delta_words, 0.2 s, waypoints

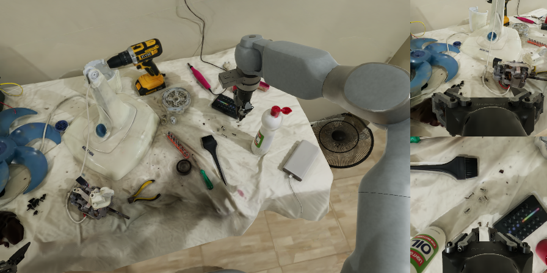R 124 795 549, -2 100 0, -31 -1 95, 18. L -473 681 114, 13 60 79, 99 1 -17, 102. Camera 846, 0 86 51, 100 0 0

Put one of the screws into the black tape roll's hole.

R right 3 down 8 near 2 ccw 1 close 1
